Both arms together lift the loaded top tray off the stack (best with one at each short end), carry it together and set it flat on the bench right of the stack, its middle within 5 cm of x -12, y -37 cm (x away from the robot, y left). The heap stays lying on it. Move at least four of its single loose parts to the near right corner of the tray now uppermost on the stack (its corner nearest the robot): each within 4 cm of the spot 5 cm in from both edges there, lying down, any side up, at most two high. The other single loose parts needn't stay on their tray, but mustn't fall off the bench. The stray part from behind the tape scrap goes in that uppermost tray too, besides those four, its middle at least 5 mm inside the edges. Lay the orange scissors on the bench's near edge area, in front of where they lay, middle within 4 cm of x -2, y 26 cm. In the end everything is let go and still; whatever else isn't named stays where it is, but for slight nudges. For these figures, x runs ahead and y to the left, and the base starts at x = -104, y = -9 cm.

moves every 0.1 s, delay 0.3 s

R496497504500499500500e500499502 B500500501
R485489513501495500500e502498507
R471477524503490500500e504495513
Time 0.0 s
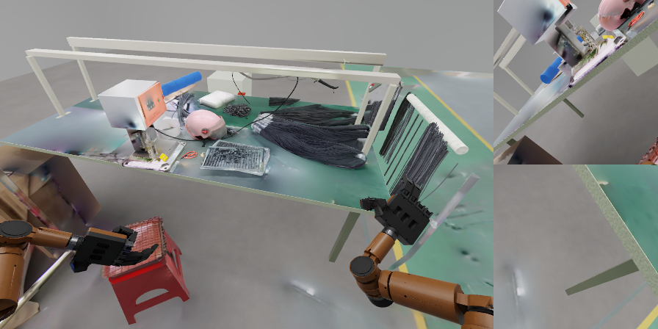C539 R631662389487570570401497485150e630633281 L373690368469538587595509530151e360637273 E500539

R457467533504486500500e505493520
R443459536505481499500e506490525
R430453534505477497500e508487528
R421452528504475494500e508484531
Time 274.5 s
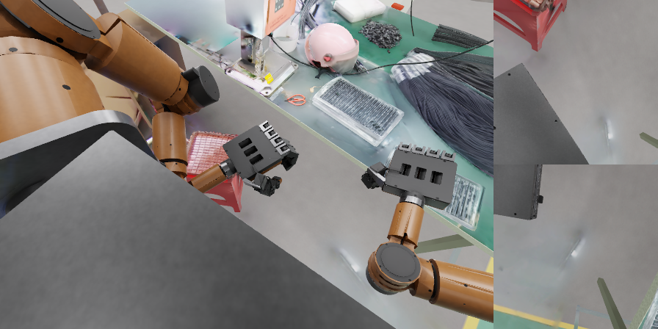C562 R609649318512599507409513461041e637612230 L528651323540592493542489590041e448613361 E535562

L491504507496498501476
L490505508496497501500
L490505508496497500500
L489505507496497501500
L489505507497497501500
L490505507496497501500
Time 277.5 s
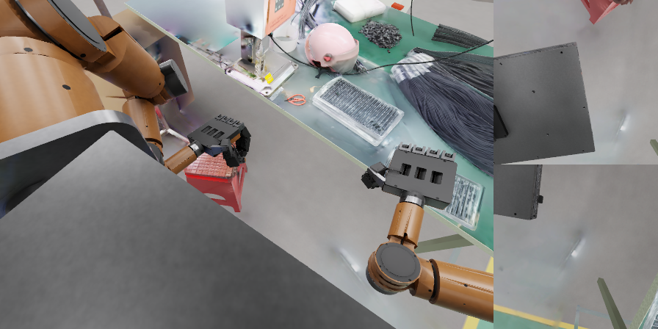C562 R609649318512599507409513461041e637612230 L497664345541585466511532594017e423615372 E535562

L490504507496497501500
L491504507496497500500
L491505507496497501500
L492504506497498501500
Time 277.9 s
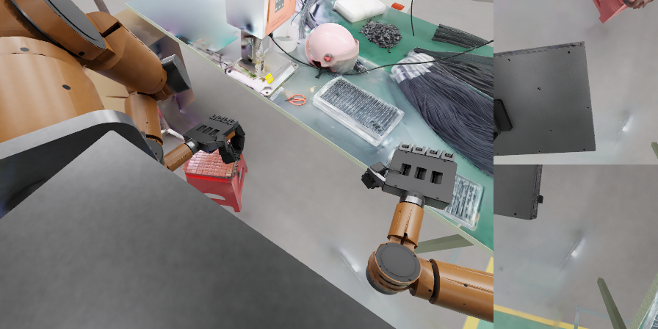C562 R609649318512599507409513461041e637612230 L493666348542583463506538592017e426612374 E535562

L493503505497498500500
L490505506496497501500
L490505507496497501500
L491505507496497500500
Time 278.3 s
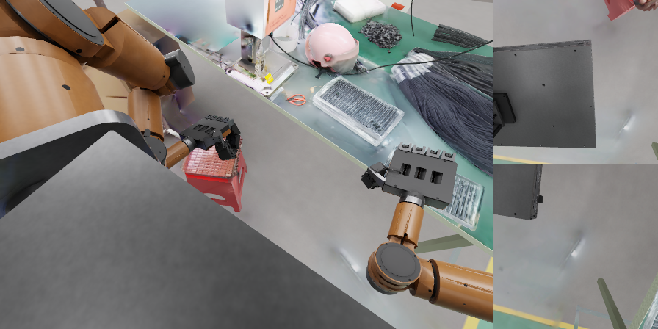C562 R609649318512599507409513461041e637612230 L489668350543581460502544590016e429610377 E535562

L490505507496497501500
L489505507496497501500
L493503505497498500500
L492504506497498501500
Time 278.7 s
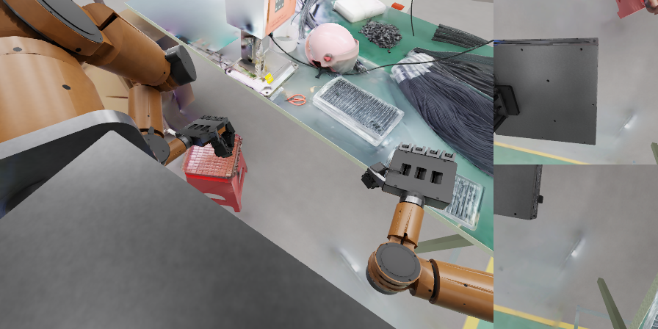C562 R609649318512599507409513461041e637612230 L484671353545578456497550587016e430607379 E535562

L490505507496497501500
L490506507496497501500
L490506506496497501500
L489505507496497501500
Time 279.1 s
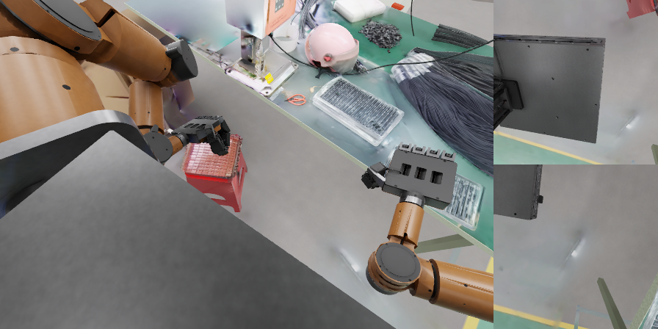C562 R609649318512599507409513461041e637612230 L480672356546576454493555583016e431605382 E535562

L489505507496497501500
L492504505497498501500
L492504505497498501500
L491505507496497500500
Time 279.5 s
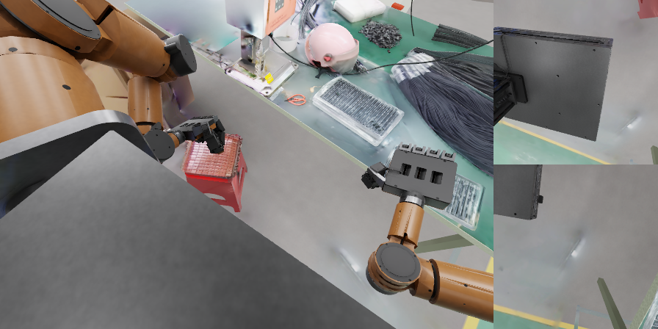C562 R609649318512599507409513461041e637612230 L476675359548573451488561579016e430603384 E535562

L490506507496497501500
L489506507496497501500
L490505507496497500500
L489506507496497501500
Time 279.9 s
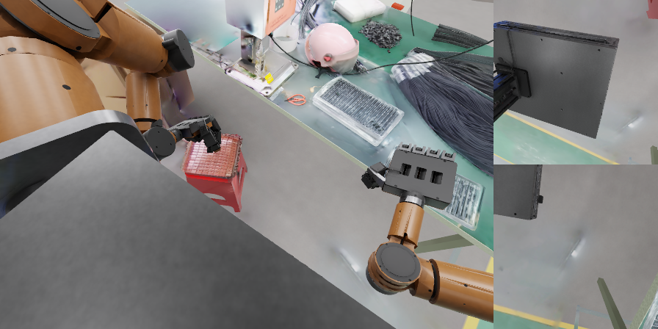C562 R609649318512599507409513461041e637612230 L472677361549570448485565574016e429600387 E535562

L492504505497498501500
L492504505497497501500
L490505506496497501500
L489505507496497501500e502493505
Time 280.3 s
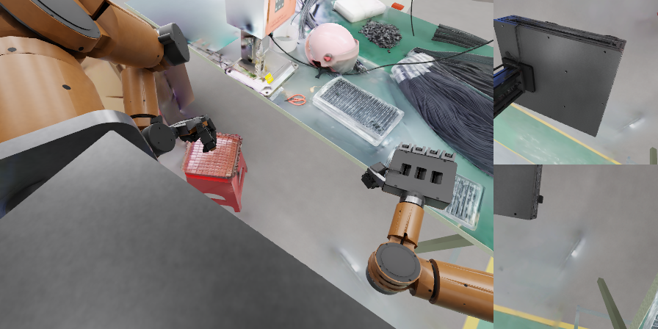C562 R609649318512599507409513461041e637612230 L468679364551567446481569570016e426598389 E535562

L489506507496497501500e504494504
L490506506496497500500
L489506507496497501500
L492504505497498501500
